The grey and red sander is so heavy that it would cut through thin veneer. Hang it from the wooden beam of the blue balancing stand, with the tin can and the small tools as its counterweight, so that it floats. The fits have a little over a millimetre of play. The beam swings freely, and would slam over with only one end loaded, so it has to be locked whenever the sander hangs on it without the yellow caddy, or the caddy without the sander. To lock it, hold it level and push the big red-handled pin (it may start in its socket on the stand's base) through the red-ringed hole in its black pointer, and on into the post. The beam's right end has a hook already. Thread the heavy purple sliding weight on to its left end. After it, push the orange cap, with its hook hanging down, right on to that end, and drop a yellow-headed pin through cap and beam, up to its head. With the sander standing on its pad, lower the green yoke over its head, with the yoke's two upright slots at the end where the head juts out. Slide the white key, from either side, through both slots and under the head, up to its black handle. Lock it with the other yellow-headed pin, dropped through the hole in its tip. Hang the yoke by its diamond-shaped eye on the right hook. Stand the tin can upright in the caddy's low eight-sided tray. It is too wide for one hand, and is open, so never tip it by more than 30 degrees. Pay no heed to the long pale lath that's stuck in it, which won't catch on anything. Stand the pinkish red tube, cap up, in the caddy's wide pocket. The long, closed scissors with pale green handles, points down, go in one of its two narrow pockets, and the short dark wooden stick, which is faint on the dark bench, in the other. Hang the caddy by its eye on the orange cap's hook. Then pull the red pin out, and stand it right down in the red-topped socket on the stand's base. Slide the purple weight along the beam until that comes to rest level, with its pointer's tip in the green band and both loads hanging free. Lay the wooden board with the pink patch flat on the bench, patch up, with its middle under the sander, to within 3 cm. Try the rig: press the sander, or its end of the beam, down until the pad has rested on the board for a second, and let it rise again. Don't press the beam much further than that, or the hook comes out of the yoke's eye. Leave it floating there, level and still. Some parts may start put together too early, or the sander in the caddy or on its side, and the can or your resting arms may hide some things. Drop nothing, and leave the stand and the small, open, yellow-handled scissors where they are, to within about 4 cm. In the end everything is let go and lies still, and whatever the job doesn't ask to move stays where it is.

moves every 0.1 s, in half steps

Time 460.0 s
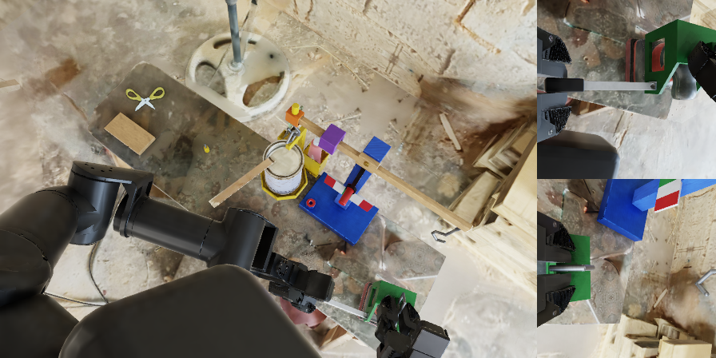C569 R575715258526567570593502463012e580620148 L531730262552583480466499406016e425641291

L509500500
L510500498
L510500498
L510500498
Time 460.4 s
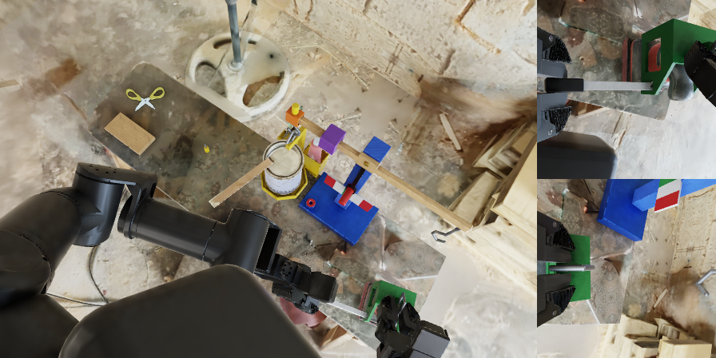C569 R575715258526567570593502463012e580620148 L533730261552583480466499406016e427642291

L510500498
L510500498
L510500498
L510500498
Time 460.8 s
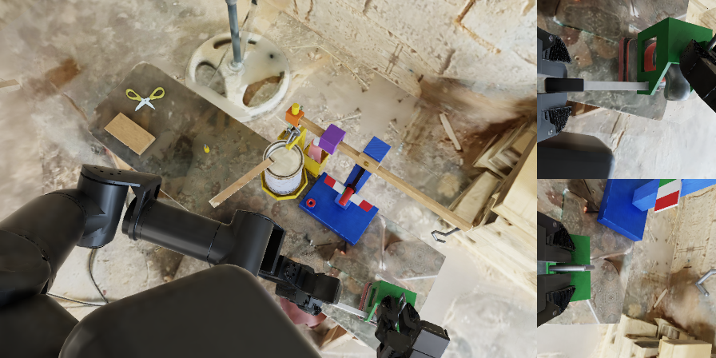C569 R575715258526567570593502463012e580620148 L534730260552583480466499406016e429642290

L510500498
L510500498
L510500498
L510500498
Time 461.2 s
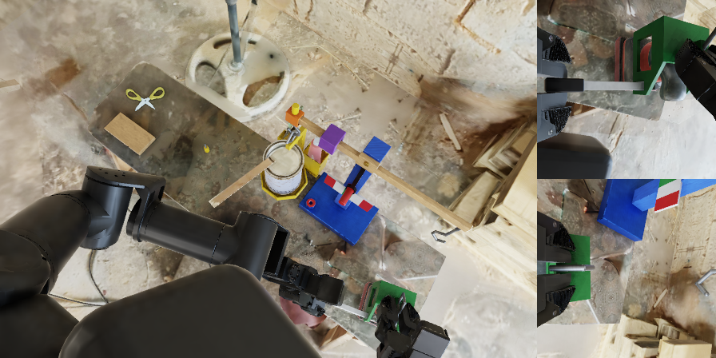C569 R575715258526567570593502463012e580620148 L536730260552583480466499406016e430643290

L510500498
L510500498
L510500498
L510500498
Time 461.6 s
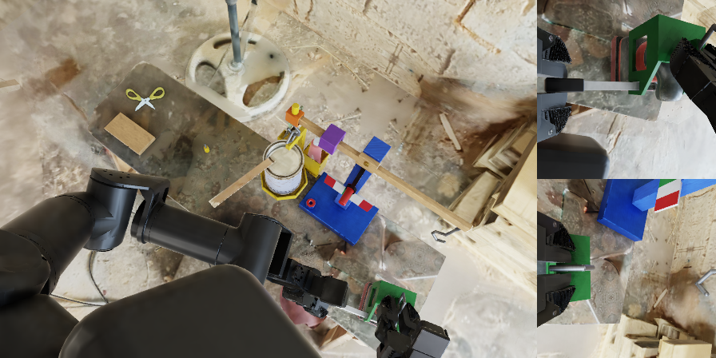C569 R575715258526567570593502463012e580620148 L538730259552583480466499406016e432643289

L508500498
L510500498
L510500498
L510498498
